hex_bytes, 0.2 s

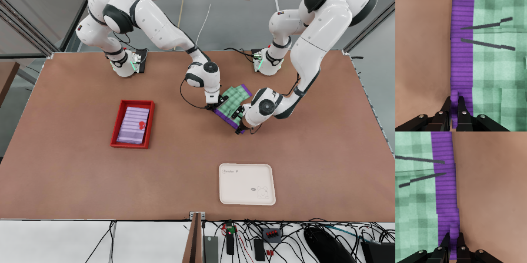R 91 922 487, 10 99 -11, -72 0 -69, 12. L 249 922 342, -9 99 9, 66 -1 75, 11. Camera 939, -1 94 33, 100 2 0

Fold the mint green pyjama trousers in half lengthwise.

81F8216D37FE8077DAFFD8438146B88097F97ECFF4
